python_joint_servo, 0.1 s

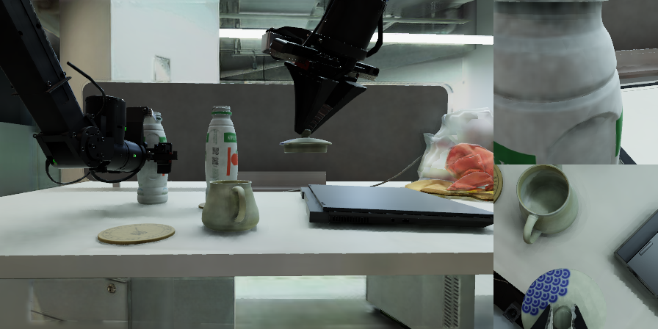R joints 33 91 76 -43 -1 -5, 334 -72 145, 39 31 -86, 63 -78 0, 13. L joints -9 134 80 49 0 1, 631 220 93, 99 -13 -9, -13 -99 0, 66. Camera -53 -13 108, 100 4 -3, 4 -100 0
right.servo_j([0.570, 1.586, 1.319, -0.742, -0.022, -0.080])
right.gripper.move(0.013)
left.servo_j([-0.159, 2.334, 1.399, 0.859, 0.000, 0.023])
left.gripper.move(0.066)

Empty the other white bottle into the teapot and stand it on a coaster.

right.gripper.move(0.000)
left.servo_j([-0.160, 2.285, 1.410, 0.800, -0.001, 0.023])
left.gripper.move(0.025)
